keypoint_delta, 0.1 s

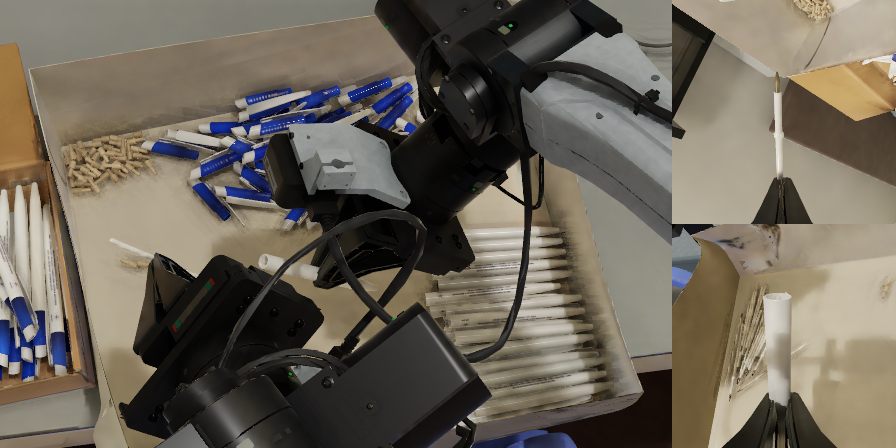R -6 734 192, -64 65 -42, -30 30 91, 8. L -97 627 160, -44 53 72, -62 40 -67, 1. Camera 856, 0 96 29, 100 0 0

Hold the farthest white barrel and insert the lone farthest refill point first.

R491487493478474500480468485 L508495495496464521492465513
